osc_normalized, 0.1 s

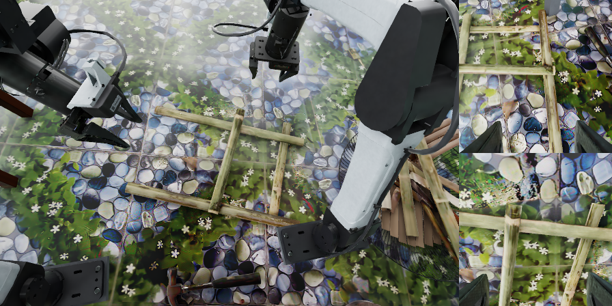R 411 -224 235, 5 -1 -100, -23 -97 0, 70. L 245 101 304, -31 -69 -66, -92 40 1, 53. Camera 27 -10 689, 36 -16 -92, -16 -98 11

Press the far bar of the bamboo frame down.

[0.000, 0.000, 0.000, 0.000, 0.000, 0.000, -0.42, -0.003, -0.002, -0.003, 0.000, 0.000, 0.000, -0.09]
